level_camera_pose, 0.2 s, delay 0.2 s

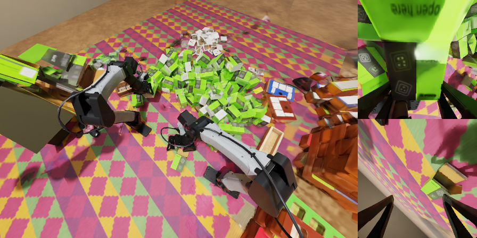R -12 585 105, -52 80 -31, 83 56 3, 98. L -207 571 468, 34 93 15, 93 -32 -17, 68. Camera 711, 0 90 44, 100 0 0
R497646276448580469583556503098 L448643367534593515593468483068

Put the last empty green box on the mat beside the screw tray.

R506657276475577441592500461098 L416644367497598520576489564066
